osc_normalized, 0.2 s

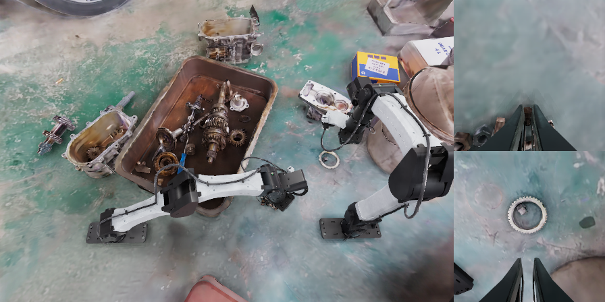R 272 -388 151, -1 0 -100, 89 -46 -1, 13. L 103 -172 15, 5 -30 -95, -74 -65 17, 10. Camera -170 23 928, 47 0 -88, -2 -100 0

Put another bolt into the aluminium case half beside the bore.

[0.000, 0.000, 0.000, 0.000, 0.000, 0.000, 0.77, -0.001, 0.002, 0.051, -0.019, -0.011, 0.000, 1.00]
